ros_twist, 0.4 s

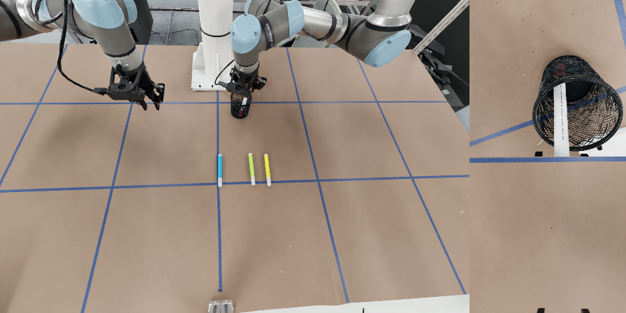R 361 -228 175, 0 0 -100, 0 -100 0, 40. L 231 127 129, -34 16 -93, -41 -91 0, 41. Camera 802 9 703, -41 7 -91, 6 100 5

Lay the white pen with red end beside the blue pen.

right_twist: {linear: {x: 0.000, y: 0.000, z: 0.000}, angular: {x: 0.00, y: 0.00, z: 0.00}}
right_gripper: {position: 0.040}
left_twist: {linear: {x: -0.001, y: 0.001, z: -0.009}, angular: {x: 0.00, y: 0.00, z: 0.00}}
left_gripper: {position: 0.041}
